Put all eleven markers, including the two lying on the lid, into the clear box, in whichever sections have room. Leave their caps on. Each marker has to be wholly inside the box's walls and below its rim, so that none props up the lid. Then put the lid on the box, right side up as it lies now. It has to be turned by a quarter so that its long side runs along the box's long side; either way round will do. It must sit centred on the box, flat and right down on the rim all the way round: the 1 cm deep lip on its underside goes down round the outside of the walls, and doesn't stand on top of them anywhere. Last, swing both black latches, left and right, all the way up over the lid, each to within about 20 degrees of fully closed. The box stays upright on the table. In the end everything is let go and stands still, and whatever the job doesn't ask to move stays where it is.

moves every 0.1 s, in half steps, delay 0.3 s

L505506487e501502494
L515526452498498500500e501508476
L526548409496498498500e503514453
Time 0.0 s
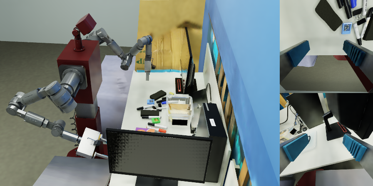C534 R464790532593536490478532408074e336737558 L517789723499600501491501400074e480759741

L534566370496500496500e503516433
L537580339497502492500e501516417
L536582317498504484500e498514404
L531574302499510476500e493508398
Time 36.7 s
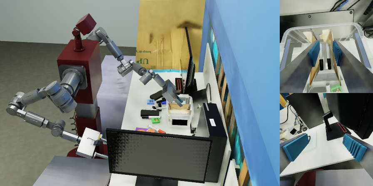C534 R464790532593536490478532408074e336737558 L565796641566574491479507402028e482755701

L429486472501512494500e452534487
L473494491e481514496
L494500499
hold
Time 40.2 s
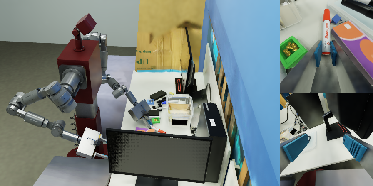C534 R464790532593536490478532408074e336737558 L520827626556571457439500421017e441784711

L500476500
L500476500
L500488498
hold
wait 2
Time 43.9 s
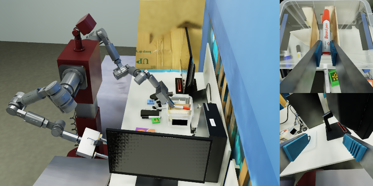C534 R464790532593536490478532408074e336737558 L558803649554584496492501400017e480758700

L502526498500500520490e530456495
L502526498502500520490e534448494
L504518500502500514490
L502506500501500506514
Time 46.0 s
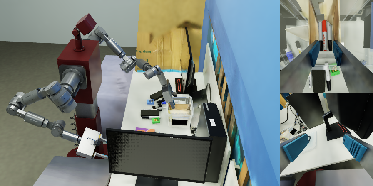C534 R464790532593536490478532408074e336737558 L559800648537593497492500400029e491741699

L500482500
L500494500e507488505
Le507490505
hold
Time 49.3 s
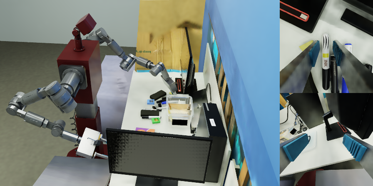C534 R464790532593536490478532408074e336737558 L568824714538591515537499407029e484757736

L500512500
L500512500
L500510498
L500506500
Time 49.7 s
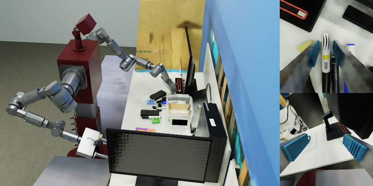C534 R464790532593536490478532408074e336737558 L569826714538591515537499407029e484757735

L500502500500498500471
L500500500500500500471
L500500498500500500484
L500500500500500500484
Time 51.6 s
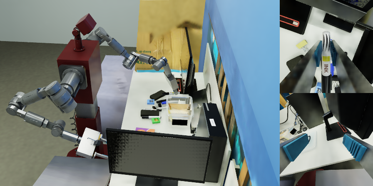C534 R464790532593536490478532408074e336737558 L568805696532595503519497402017e491747729

L499494494
hold
hold
hold
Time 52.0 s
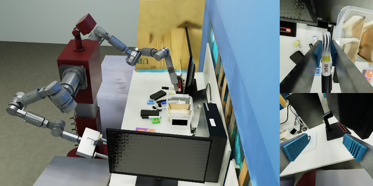C534 R464790532593536490478532408074e336737558 L566793686528596496506494400017e496739724

L506502481498500498490e501498490
L519508434497504492490e504490459
L533510382498510484490e504478427
L538504349498516478490e502466405
L535492345499518476490e495462402
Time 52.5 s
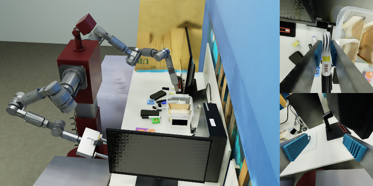C534 R464790532593536490478532408074e336737558 L569794681531595495505493400017e496737719

L528484368500516478490e491462415
L517484416498512484490e492476449
L506492467499504492490e496492482
L501498494
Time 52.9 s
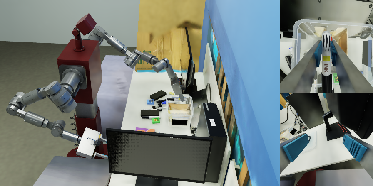C534 R464790532593536490478532408074e336737558 L576794650544589490493492401017e496732704

hold
hold
hold
L500512504
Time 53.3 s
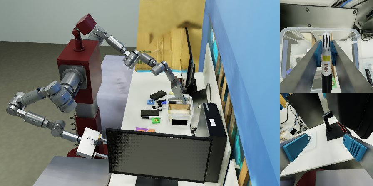C534 R464790532593536490478532408074e336737558 L577793646547587489491492401017e495730699

L503524506502498496490
L502520504
L500520500500500496490
L500524500
L498530502500500496490
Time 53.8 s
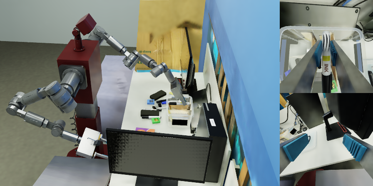C534 R464790532593536490478532408074e336737558 L577796646549587490491493401017e494733700

L500528500499500494490e488534501
L500530500501502494490e486534500
L500530502502500496490
L498518498
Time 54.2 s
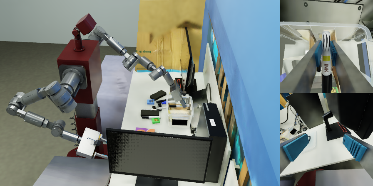C534 R464790532593536490478532408074e336737558 L577801647552585490491493401017e493737701

L498518500500500496490
L500524500499500494490
L498530500499500494490
L500530502
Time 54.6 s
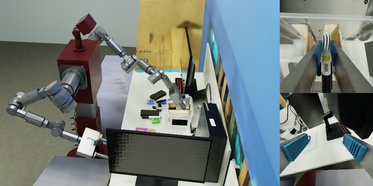C534 R464790532593536490478532408074e336737558 L577805646555583489491493401017e491742701

L500530502500500496490
L500528500499500494490e481530496
L498518500e483524496
L498508500500500500514
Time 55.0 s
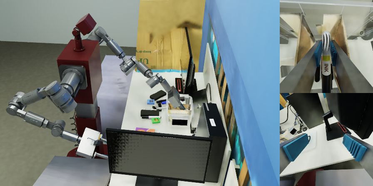C534 R464790532593536490478532408074e336737558 L577812647558581489491493401017e489746702

L500500500500500500512
L500500500500500500505
hold
hold
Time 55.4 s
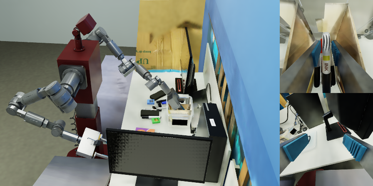C534 R464790532593536490478532408074e336737558 L577814647559580489490494401030e487749702

hold
L500488500
L500476500
L500470500
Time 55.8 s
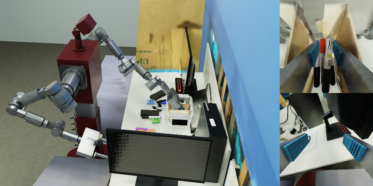C534 R464790532593536490478532408074e336737558 L577814647559580489490494401029e488749702

L500472500
L500472500
L500472500
L500478502
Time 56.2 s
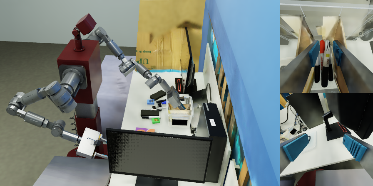C534 R464790532593536490478532408074e336737558 L577808646559580489490494401029e488748702

L500478500
L500474500
L502472500
L502472500
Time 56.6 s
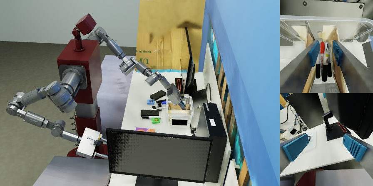C534 R464790532593536490478532408074e336737558 L577803646559580489490494401029e489746703

L500472500
L500470500
L500476500
L500490500
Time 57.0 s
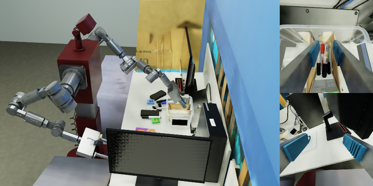C534 R464790532593536490478532408074e336737558 L577797646559580489490493401029e490744703

hold
hold
hold
L499502524498494502500e501504512
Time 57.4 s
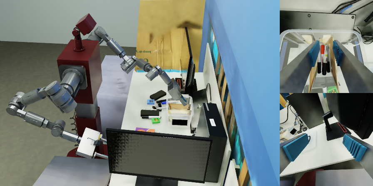C534 R464790532593536490478532408074e336737558 L577794646559580489490493401029e491744705

L495504581497478510500e506510540
L486506644498460518500e510512569
L474498684498448520500e508512590
L460490689498448520500e502510596
L457486662500458516500e499506585
L469488604501474508500e498504555
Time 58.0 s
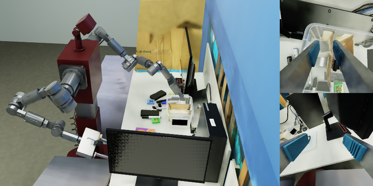C534 R464790532593536490478532408074e336737558 L574794673551586502517492402029e492745716

L488494540500490502500e498502522
L499500506
hold
hold
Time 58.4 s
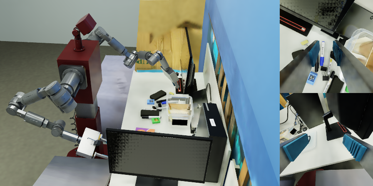C534 R464790532593536490478532408074e336737558 L568792696544589512538493408029e492747728

hold
L500512500498502504500e500500500
L504548504493508513500e499500508
L507584507484512520500e496504517
L507602513476512523500e494506523
L508598515472510519500e494504523
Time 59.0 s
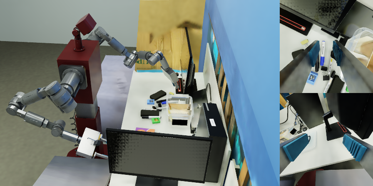C534 R464790532593536490478532408074e336737558 L568796695540591508535493407029e492747730

L510578515475504511500e494504519
L505546511485500506500e495504513
L502518504492500503500e498500504
hold
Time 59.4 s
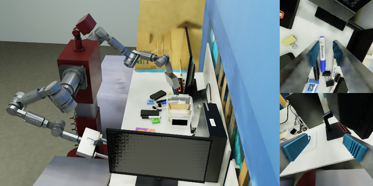C534 R464790532593536490478532408074e336737558 L570817699527595488530479407029e491748734

hold
hold
hold
L500510502504500500500
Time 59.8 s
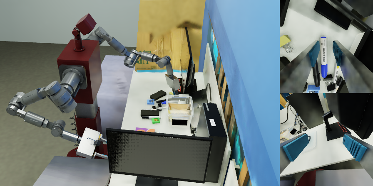C534 R464790532593536490478532408074e336737558 L570819699527595485530477407029e490748734

L502518502506500501500
L502520502506500501500
L504512500
L502512502
L500514500
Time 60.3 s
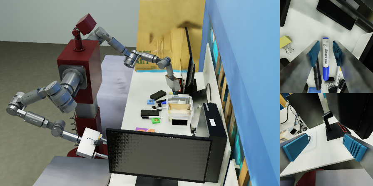C534 R464790532593536490478532408074e336737558 L570821700526596489531481407029e491748733

L500516500
L500514500
L500512500
L500510498
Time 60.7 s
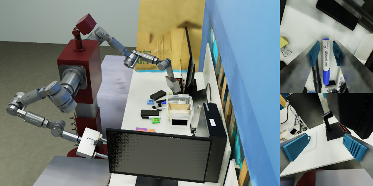C534 R464790532593536490478532408074e336737558 L571824700526596489531481407029e491748732

L500510500
L500506500
L500502500502500500471
L500500500502500500471
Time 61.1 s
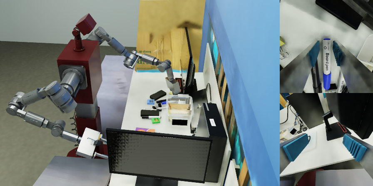C534 R464790532593536490478532408074e336737558 L571826700526596489531481407029e491748731

L500500500500500500484
L500500500500500500484
L500500500500500500484
L500488500
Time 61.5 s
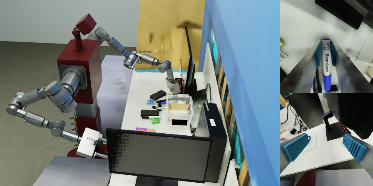C534 R464790532593536490478532408074e336737558 L571827700527596490530482407017e491748731

L500476500
L500476498
L500488500
hold
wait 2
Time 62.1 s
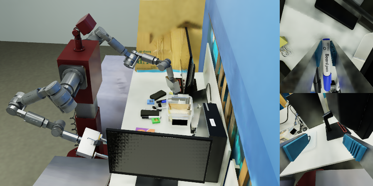C534 R464790532593536490478532408074e336737558 L571823699527596490530482406017e491748731

L496490496502502504490e507490491
L482460484511508511490e519468476
L469424473520512518490e530444459
L461394474526516519490e535426448
L456380485530516519490e528422447
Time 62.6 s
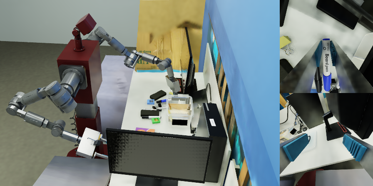C534 R464790532593536490478532408074e336737558 L569820699522597493529487405017e493744729

L459390494528512515490e521430453
L474424499519508508490e511454471
L490468501508502503490e505482489
L498494500
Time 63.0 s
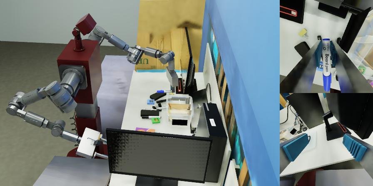C534 R464790532593536490478532408074e336737558 L559795695508599513519511402017e498731719

hold
hold
hold
L510500483499504494490e499502494
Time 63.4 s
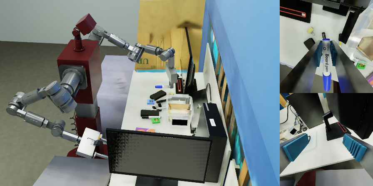C534 R464790532593536490478532408074e336737558 L558793696507599515519513403017e499727716

L539500435496512480490e497502470
L567494380492520465490e492500445
L575480335489528457490e488496427
L567466318489532455490e484494425
L546460334488530461490e483496437
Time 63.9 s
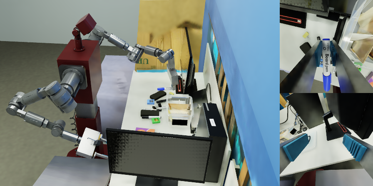C534 R464790532593536490478532408074e336737558 L566793682522597511512508401017e498727711

L524470389491522475490e488498463
L507488457497508490490e495500487
L501498494
hold
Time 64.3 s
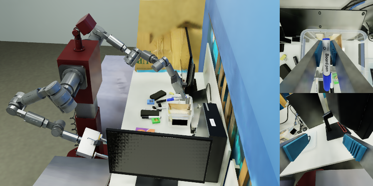C534 R464790532593536490478532408074e336737558 L577785649548587496492499400017e496726699

hold
hold
hold
L502512500500500498490
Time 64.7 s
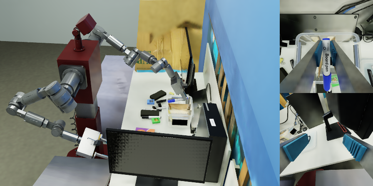C534 R464790532593536490478532408074e336737558 L577786649549587496492500400017e495727698

L502524500500500496490
L502530502499500494490
L504528502
L504530500500500496490
L504528500499500494490e488534499
L502528500e488534499
